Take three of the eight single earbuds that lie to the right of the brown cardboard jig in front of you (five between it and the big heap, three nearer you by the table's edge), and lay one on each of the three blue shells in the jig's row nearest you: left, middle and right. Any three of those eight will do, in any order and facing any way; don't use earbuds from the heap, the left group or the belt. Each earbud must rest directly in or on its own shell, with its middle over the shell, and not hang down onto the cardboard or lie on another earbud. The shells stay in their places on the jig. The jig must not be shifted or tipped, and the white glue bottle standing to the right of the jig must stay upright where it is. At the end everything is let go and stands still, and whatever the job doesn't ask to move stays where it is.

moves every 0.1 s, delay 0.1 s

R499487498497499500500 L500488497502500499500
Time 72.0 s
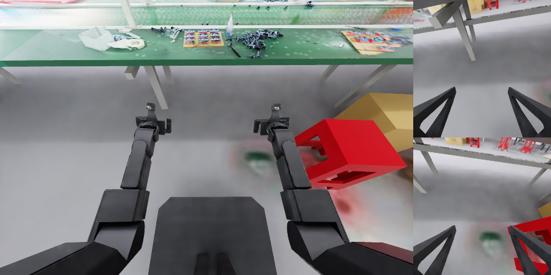C559 R571629352508553585599487499099e578606235 L438628352491552585599515501099e432606234

R496474496494497500500 L498475493505500499500
R495450498495495501500 L499457488509501498500
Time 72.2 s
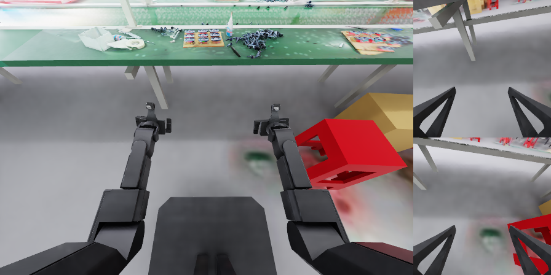C559 R571631351508557582599487499099e578606235 L438628352491552585599514501099e432606234

R498436499494494500500 L497452482509501498500
R500426502496495499500 L496448481509500498500
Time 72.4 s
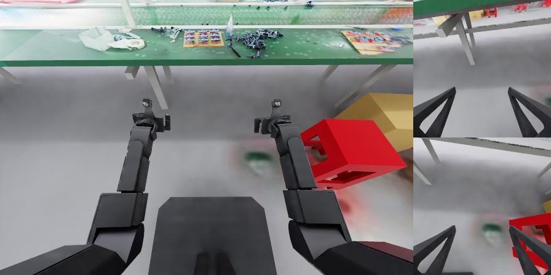C559 R568626349504564577599490504099e579606235 L439620351493547588599512501099e432607232

R500425502496495500500 L494444483510500499500
R497430499494494500500 L494443483511500499500
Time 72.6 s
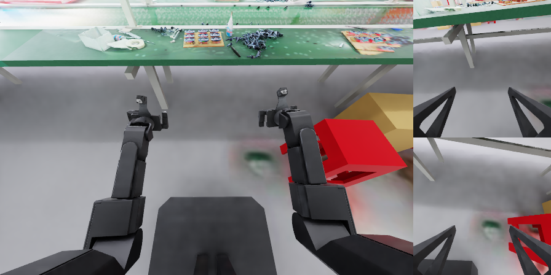C559 R568614348501569572599490508099e582605239 L439611348495543590600509501099e432607228

R500432499494495499500 L494444481511501499500
R499431499495495500500 L495445480511501498500
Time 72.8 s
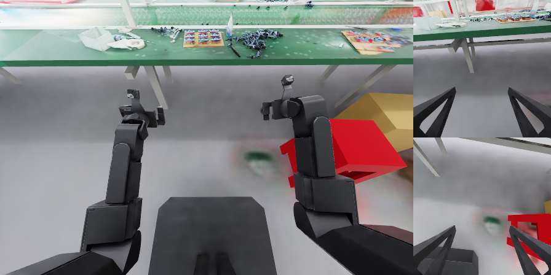C559 R567603346497575566599492513099e584603246 L439600345496536593600507502099e431607227

R499433498495495500500e607412552 L495445481511500499500
R503436496493492494500 L496445481510500499500
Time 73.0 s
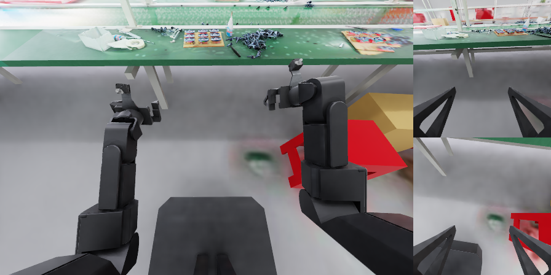C559 R564588346489579560599500517099e595593257 L439587341498527596600504501099e430606225

R508439491490492491500 L497446481510500498500
R502439492491493493500 L496446482511500499500
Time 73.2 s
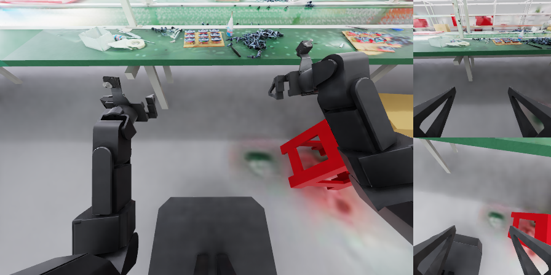C559 R565577345488584553598501521099e617571266 L439577338499522598600502501099e430606225

R498443493493493495500e529398526 L497447484510500499500
R495460493493494498500 L496454487509500500500
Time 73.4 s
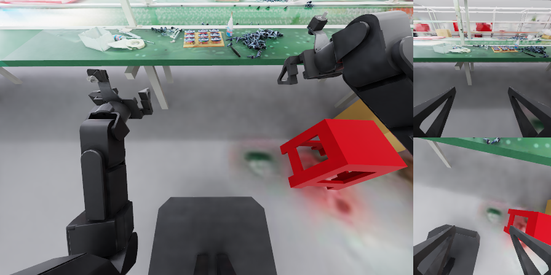C559 R565564343487588547597500526099e627547274 L439569335499517599600500501099e430606225

R502468496496497497500 L497458491509500500500
R503485497497499499500e505471501 L496476494505500500500
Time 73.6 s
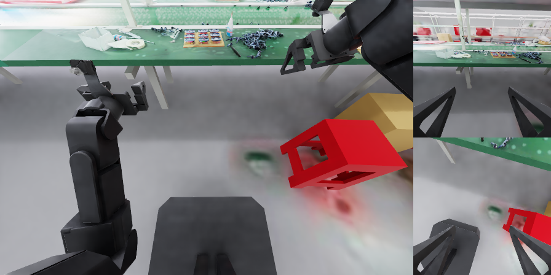C559 R563556342486589542595501530099e628535277 L439561333500512599600499500099e429606226

R504496500e503485499 L497487497503500501500
R504500499 L496494499
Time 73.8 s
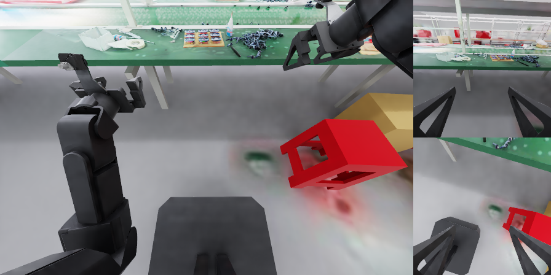C559 R563554342486590541595501531099e629530278 L439558332500509600600498500099e429606227

R503502499 L497495499
R503501499 L497495499
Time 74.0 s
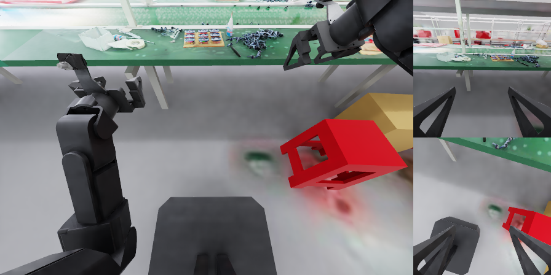C559 R563554342486590541595500531099e629530278 L439558332500509600600499500099e429606227

R503501499 L497495499
R503501499 L497496500
L499497500
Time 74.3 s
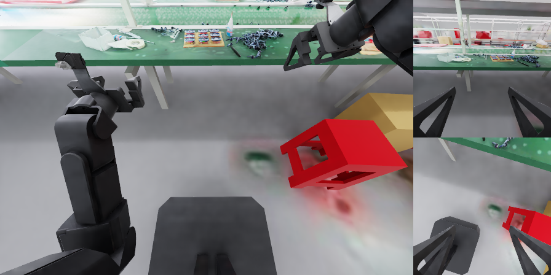C559 R563554341487590541595500531099e629529278 L438557332500509600600499500099e428606227

hold
hold
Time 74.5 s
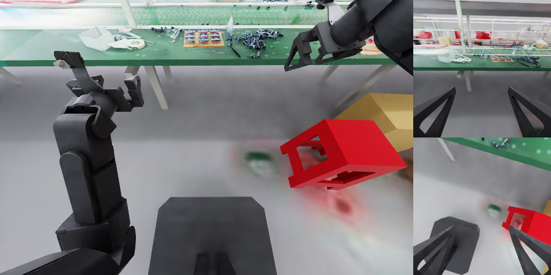C559 R564554341487590541595500531099e629529277 L438557332500508600600499500099e428606227

hold
B505501501
B510501501
B515502501
B519503501
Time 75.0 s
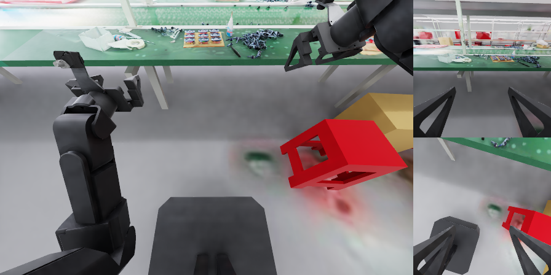C559 R564554341487590541595500531099e630529277 L438557332500508600600500500099e428606227

B520504502
B521504502
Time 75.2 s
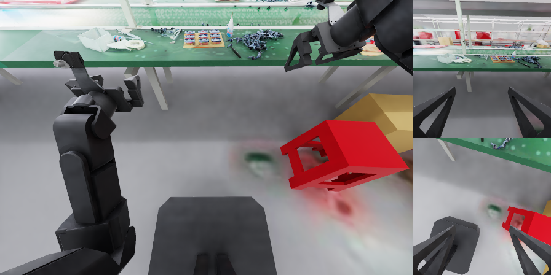C560 R569555341487590541595500530099e635531277 L444558332500508600600500500099e433607227

B521504502
B521504502
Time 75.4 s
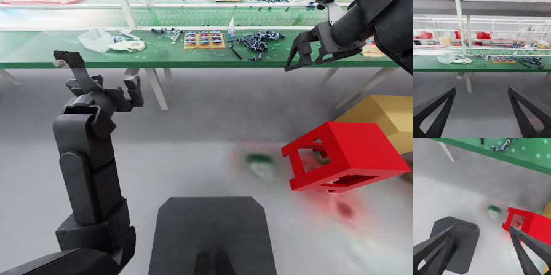C560 R566555340487590541595500530099e631530276 L440558332500508600600500500099e429607227

B521504502
B520504502
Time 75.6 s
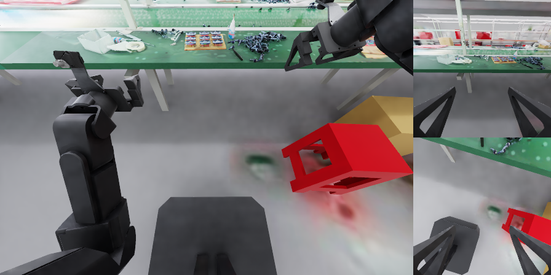C560 R567555341487590541595500530099e632530276 L441557332500508600600500500099e431606228

B520504502
B520504502
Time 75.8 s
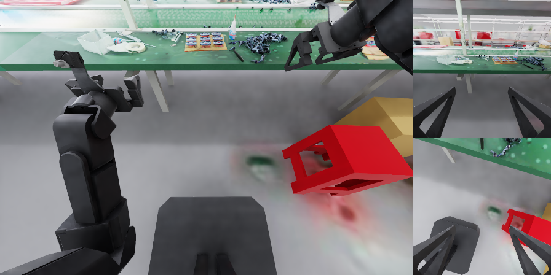C560 R566557341487590541595500530099e631532276 L440559333501508600600500499099e429608228

B520504502
B521504502
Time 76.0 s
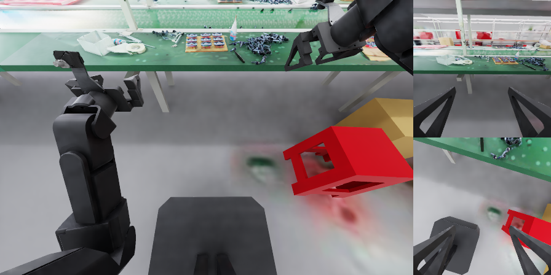C560 R562557345487590541595500530099e628532280 L437559336500508600600500500099e426608231

B521504502
B521504502
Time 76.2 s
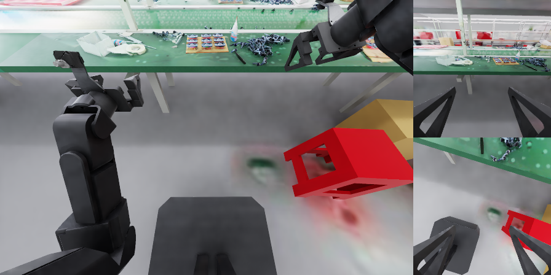C560 R565554338487590541595500530099e631529274 L440556329500508600600500500099e429605224

B521504502
B521504502
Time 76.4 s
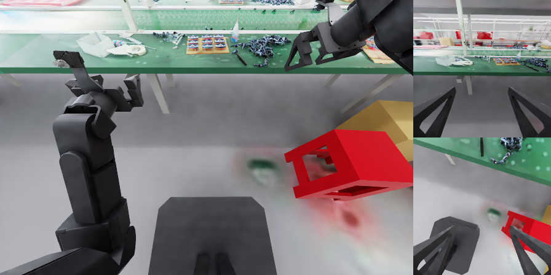C559 R567555335488590541596500529099e631530270 L441557328502508600600500498099e429607224

B521504502
B521504502
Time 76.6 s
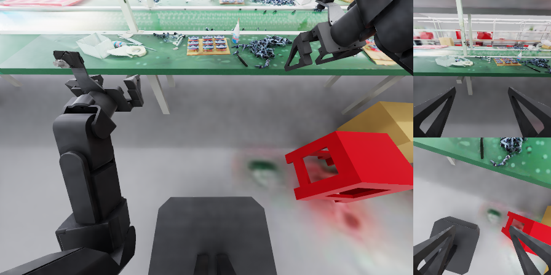C560 R566551343487590541595500530099e632527278 L441554333500508600600500500099e430603229

B521505502
B520505502
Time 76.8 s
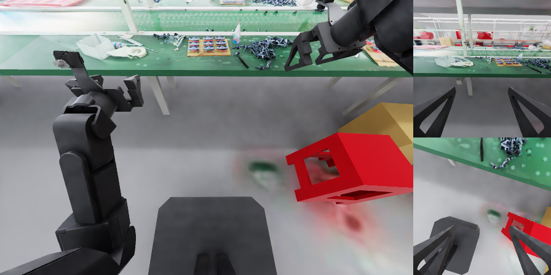C560 R569552343487590541595500530099e634527278 L443554335501508600600500499099e432604230

B520505502
B520504502
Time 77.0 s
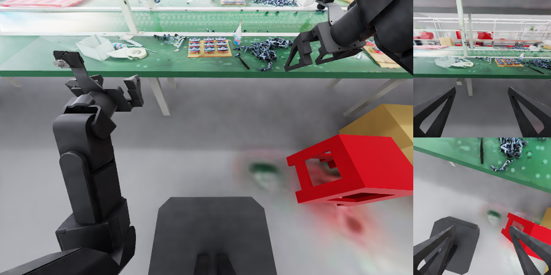C560 R565555340487590541595500530099e631530276 L440558332500508600600500500099e429607227

B520504502
B521504502
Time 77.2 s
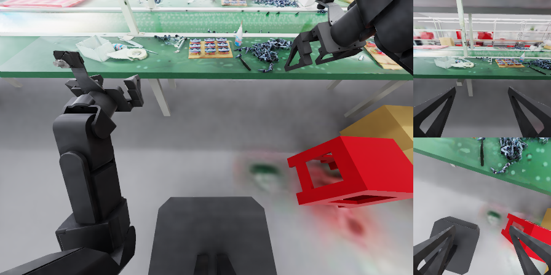C560 R567555342487590541595500530099e632530278 L441558334501508600600500499099e430607230

B521504502
B521504502
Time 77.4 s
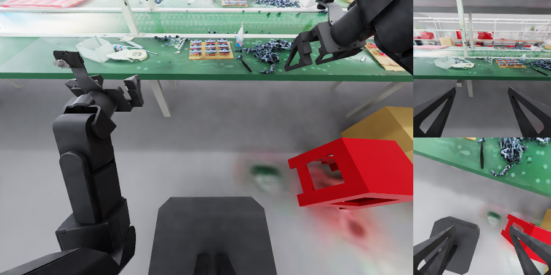C560 R567554341487590541595500530099e632529276 L441556332501508600600500499099e430605228

B521504502
B521504502
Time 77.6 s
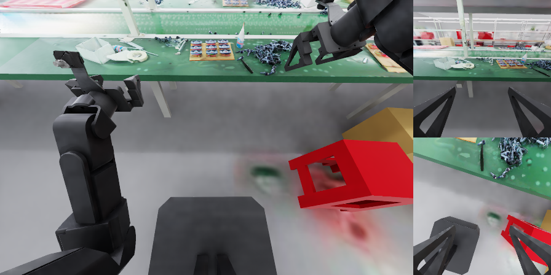C560 R564555338487590541595500530099e629530274 L439557330501508600600500499099e428607225

B521504502
B520504502
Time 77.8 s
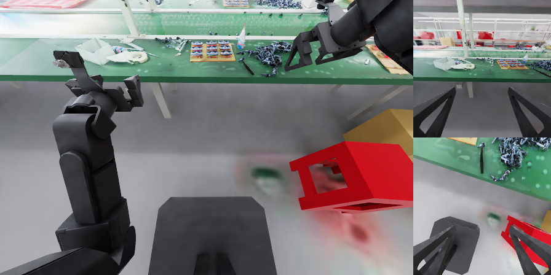C560 R567555336487590541595500530099e632530272 L441557327500508600600500500099e431606222

B520504502
B520504502
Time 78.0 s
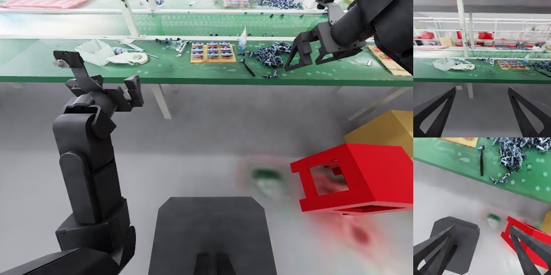C560 R568553340487590541595500530099e633528275 L442555331500508600600500500099e432604227

B521504502
B521504502
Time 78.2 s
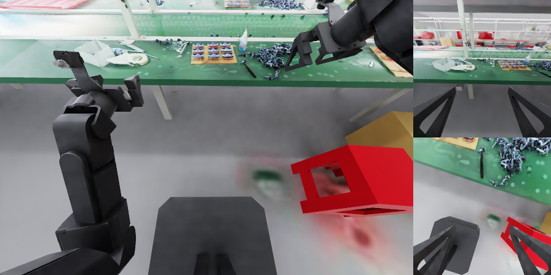C560 R565556341487590541595500530099e631531277 L440558332500508600600500500099e429608228

B521504502
B521504502
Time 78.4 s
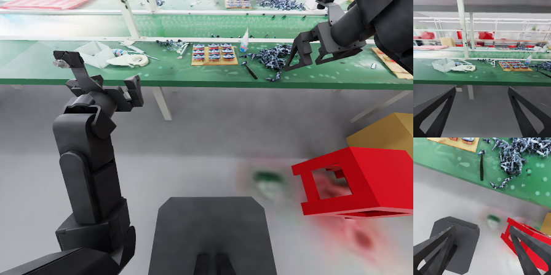C560 R565557340487590541595500530099e631532275 L440559331500508600600500500099e429608226

B521504502
B520504502
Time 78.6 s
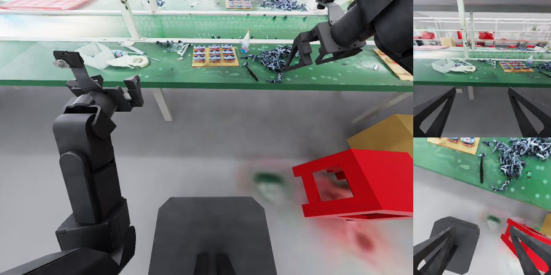C560 R567554341487590541595500530099e632529277 L441557333501508600600500499099e431606228

B520504502
B520504502
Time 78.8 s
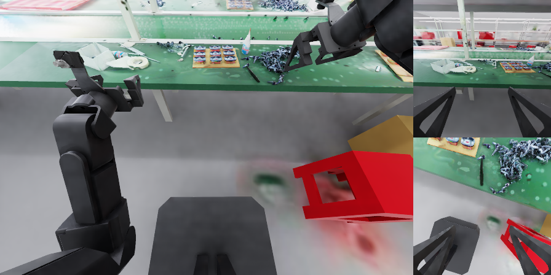C560 R566554341487590541595500530099e632529276 L441556332500508600600500500099e430605228

B521504502
B521504502
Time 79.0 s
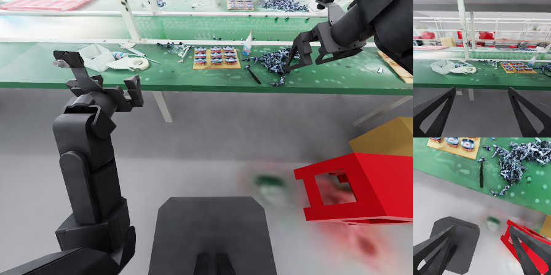C560 R565554341487590541595500531099e630530277 L439557331500508600600500500099e429606227

B521505502
B521505502
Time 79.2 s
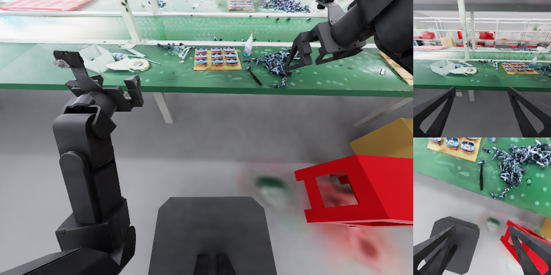C560 R566556340487590541595500530099e632531276 L441558331500508600600500500099e430607227

B521504502
B521504502
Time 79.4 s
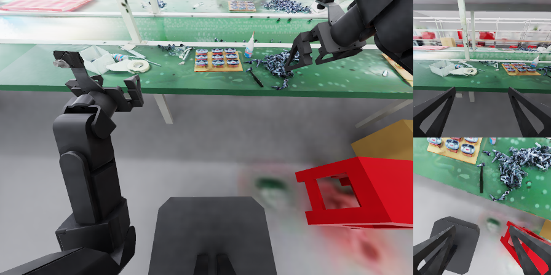C560 R569556340487590541596500529099e634531275 L443559333501508600600500499099e432608228

B521504502
B520504502
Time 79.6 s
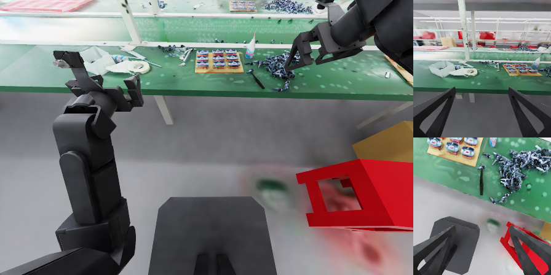C559 R565555341487590541596500530099e630530276 L439557333501508600600500499099e428606229

B520504502
B520504502
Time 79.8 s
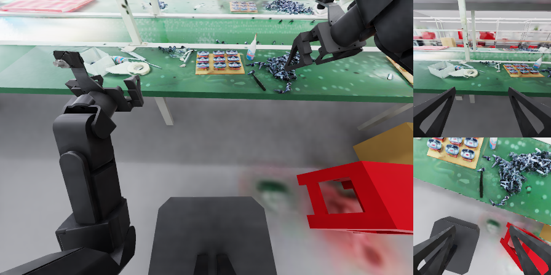C560 R567557339487590541595500530099e632533275 L441560330500508600600500500099e431609226

B520504502
B521504502
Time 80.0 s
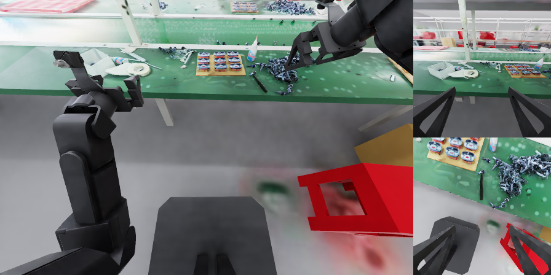C560 R570555339487590541595500530099e635531275 L444558330500508600600500500099e434607226

B521504502
B521504502
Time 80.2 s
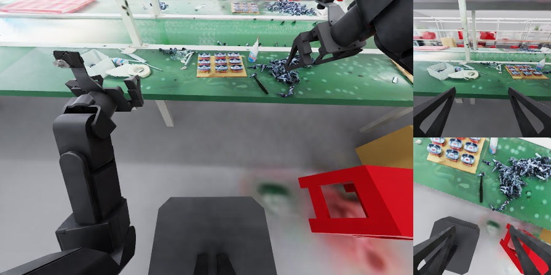C560 R566555341487590541595500530099e632530277 L441558332500508600600500500099e430607228

B521504502
B521504502
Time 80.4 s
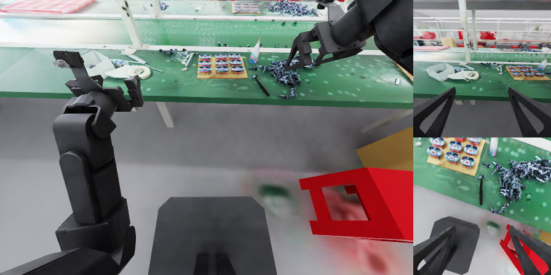C560 R562557338487590541595500531099e628532275 L437560329499508600600500501099e427609224

B521504502
B521504502
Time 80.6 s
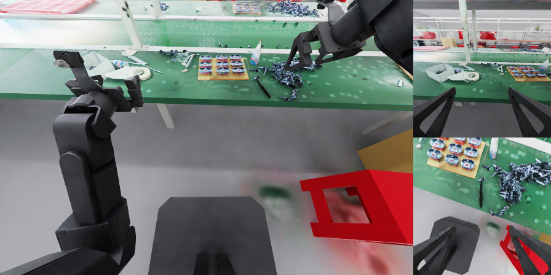C560 R566555340487590541595500530099e631530276 L440557332500508600600500500099e429607227

B521504502
B520504502
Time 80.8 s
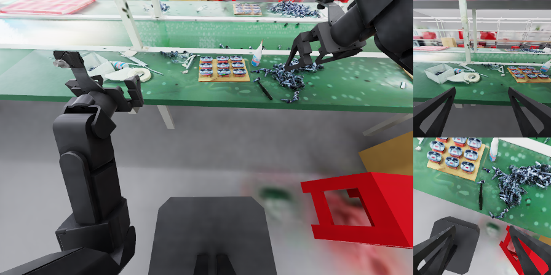C560 R564558339487590541595500530099e630533275 L439560331500508600600500500099e428609226

B520504502
B520504502
